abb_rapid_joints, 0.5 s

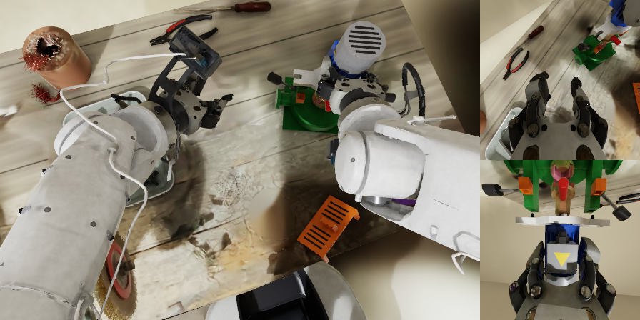R joints 68 -95 -66 -106 -60 -37 22, 540 -169 178, 73 -30 -62, 36 93 -3, 65. L joints -46 -75 69 -81 -35 -29 9, 584 50 151, 43 -69 -57, -85 -53 0, 41. Camera 344 107 703, 19 -11 -98, -31 -95 4
T_ROB_R: MoveAbsJ [68.4,-95.0,-66.1,-105.9,-59.5,-36.8,22.2], vmax, fine, tool0;
T_ROB_R: g_MoveTo 65.4;
T_ROB_L: MoveAbsJ [-46.2,-75.5,69.1,-81.3,-35.1,-28.8,8.5], vmax, fine, tool0;
T_ROB_L: g_MoveTo 40.9;

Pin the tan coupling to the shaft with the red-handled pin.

T_ROB_R: MoveAbsJ [67.1,-95.7,-66.5,-105.5,-58.5,-36.7,24.4], vmax, fine, tool0;
T_ROB_R: g_MoveTo 24.0;
T_ROB_L: g_MoveTo 42.4;
